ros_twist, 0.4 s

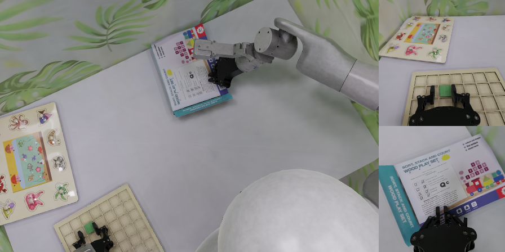R 472 -155 51, 25 45 -86, 89 -45 2, 8. L 238 322 27, 88 7 -46, 7 -100 -1, 34. Camera 120 92 1124, 23 -11 -97, -44 -90 0

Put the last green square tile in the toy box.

right_twist: {linear: {x: 0.000, y: 0.000, z: 0.000}, angular: {x: 0.00, y: 0.00, z: 0.00}}
right_gripper: {position: 0.010}
left_twist: {linear: {x: 0.000, y: 0.001, z: -0.010}, angular: {x: 0.00, y: 0.00, z: 0.00}}
left_gripper: {position: 0.035}
